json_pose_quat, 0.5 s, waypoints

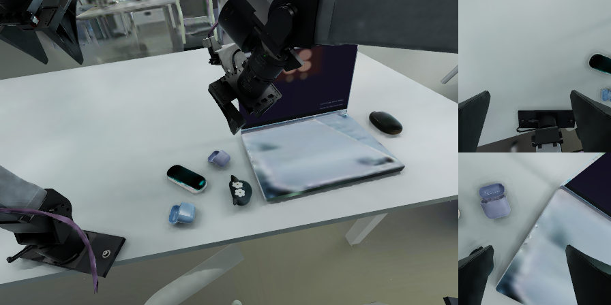R 304 73 133, 35 46 -82, 81 -58 2, 79. L 273 443 299, 44 1 -90, -1 -100 -1, 87. Camera -79 6 420, 67 20 -71, 20 -98 -9
{"right": {"position": [0.304, 0.073, 0.133], "rotation": [0.131, -0.847, -0.438, -0.272], "gripper": 0.079}, "left": {"position": [0.273, 0.443, 0.299], "rotation": [0.004, -0.974, 0.005, -0.227], "gripper": 0.087}}

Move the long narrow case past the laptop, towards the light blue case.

{"right": {"position": [0.307, 0.078, 0.170], "rotation": [0.151, -0.835, -0.431, -0.306]}}
